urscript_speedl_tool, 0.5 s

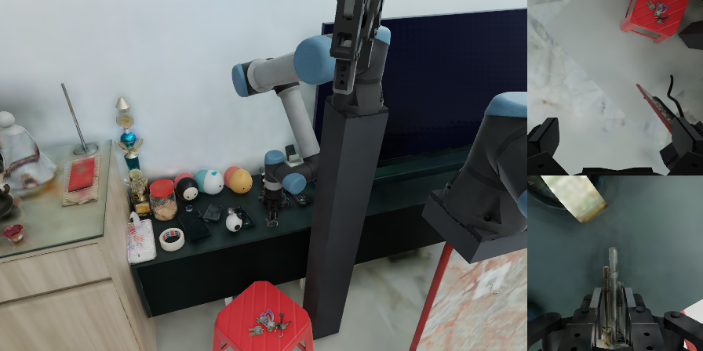R 42 1020 1125, 0 100 0, 96 0 -27, 14. L 109 155 424, 0 100 -1, 42 1 91, 85. Camera 1212, 0 59 81, 100 0 0

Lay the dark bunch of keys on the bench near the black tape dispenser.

speedl(in_tool([0.003, 0.002, 0.036, 0.00, 0.00, 0.00]), a=5) # right
rq_move(255) # right
speedl(in_tool([0.000, 0.000, 0.000, 0.00, 0.00, 0.00]), a=5) # left
rq_move(0) # left
